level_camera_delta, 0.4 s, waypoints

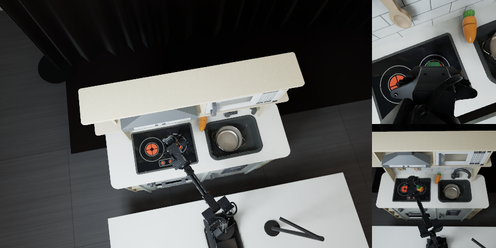R -42 1134 269, 3 92 39, 99 4 -17, 44. Camera 1308, 0 96 29, 100 0 0

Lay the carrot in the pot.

R603554590511501481509
